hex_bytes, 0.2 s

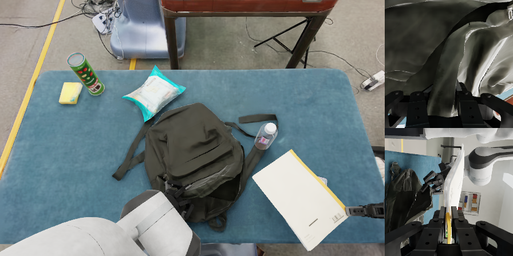R 388 605 37, -99 16 0, -16 -98 -7, 6. L -24 779 113, 48 72 50, -45 -29 85, 11. Camera 867, -1 92 40, 100 1 0

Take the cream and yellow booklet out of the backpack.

7BD8238A07F37DA7F6FFF7F47E28048077FC809FEF
